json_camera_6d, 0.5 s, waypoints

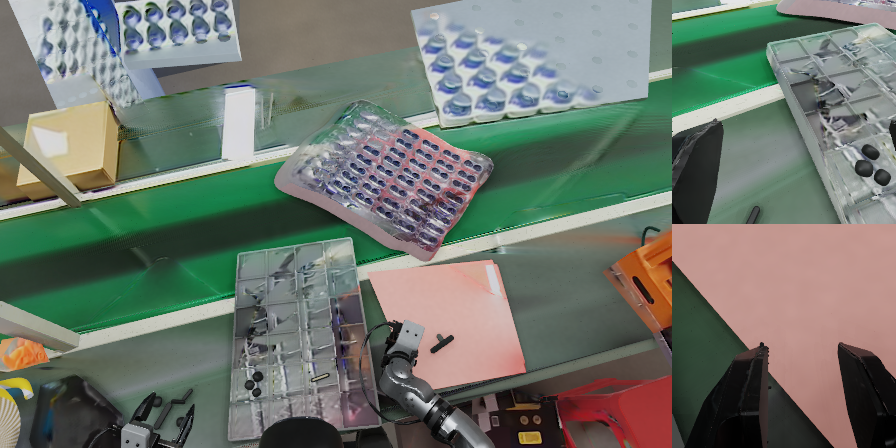R 164 268 1081, 22 -32 92, 93 36 -10, 33. L -323 354 878, 26 -72 65, 97 20 -16, 80. Camera 1138, -1 -45 -90
{"right": {"position": [0.164, 0.268, 1.081], "rotation": [0.296, -0.879, -0.373, 0.929, 0.355, -0.100], "gripper": 0.033}, "left": {"position": [-0.323, 0.354, 0.878], "rotation": [0.020, -0.667, -0.745, 0.966, 0.204, -0.157], "gripper": 0.080}}

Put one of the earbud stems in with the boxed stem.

{"right": {"position": [0.245, 0.295, 1.068], "rotation": [0.478, -0.785, -0.393, 0.734, 0.603, -0.313], "gripper": 0.033}, "left": {"position": [-0.323, 0.353, 0.878], "rotation": [0.020, -0.667, -0.745, 0.966, 0.205, -0.157], "gripper": 0.080}}
